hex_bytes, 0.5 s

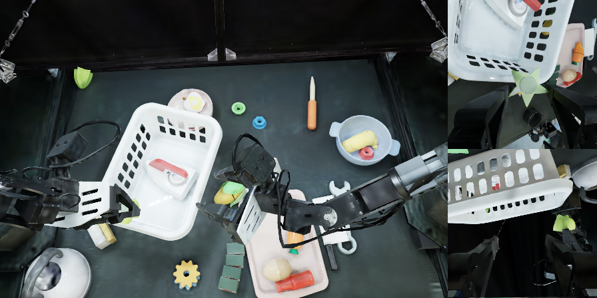R -38 612 220, -84 41 35, -45 -18 -88, 60. L -186 620 182, 50 84 20, 86 -51 1, 41. Camera 791, -2 90 44, 100 2 0

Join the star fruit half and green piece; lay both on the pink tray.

79081C8FA79278D6D80729679339358328A37937F5
